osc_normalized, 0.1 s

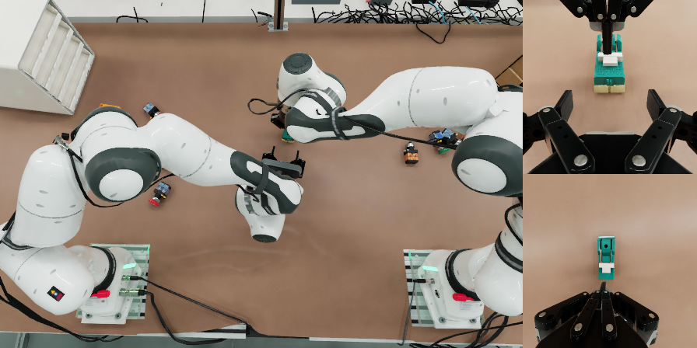R 456 -42 82, 0 0 -100, -20 -98 0, 0. L 399 -33 49, 91 -19 -36, -20 -98 0, 81. Camera -28 34 1057, 32 2 -95, 1 -100 -2

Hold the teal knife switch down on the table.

[-0.001, -0.002, -0.007, 0.000, 0.000, 0.000, 0.99, 0.010, -0.003, -0.005, 0.000, 0.000, 0.000, -0.81]
